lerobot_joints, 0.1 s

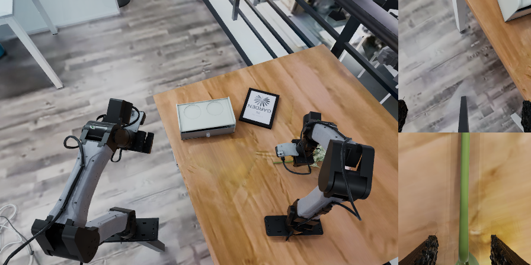R joints -14 93 52 -48 0 -103, 250 -360 31, -1 0 -100, 100 -3 -1, 45. L joints -11 68 70 -68 1 0, 256 245 221, 39 -9 -91, -22 -98 1, 94. Camera -143 29 952, 51 0 -86, -2 -100 -2
{"right_j1.pos": -13.7, "right_j2.pos": 93.5, "right_j3.pos": 51.7, "right_j4.pos": -48.0, "right_j5.pos": 0.1, "right_j6.pos": -102.9, "right_grip.pos": 47, "left_j1.pos": -11.4, "left_j2.pos": 67.6, "left_j3.pos": 69.6, "left_j4.pos": -67.9, "left_j5.pos": 0.8, "left_j6.pos": 0.4, "left_grip.pos": 100}

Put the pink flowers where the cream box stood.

{"right_j1.pos": -13.5, "right_j2.pos": 95.8, "right_j3.pos": 50.6, "right_j4.pos": -45.3, "right_j5.pos": 0.1, "right_j6.pos": -102.4, "right_grip.pos": 49, "left_j1.pos": -11.4, "left_j2.pos": 67.6, "left_j3.pos": 69.6, "left_j4.pos": -67.9, "left_j5.pos": 0.8, "left_j6.pos": 0.4, "left_grip.pos": 100}
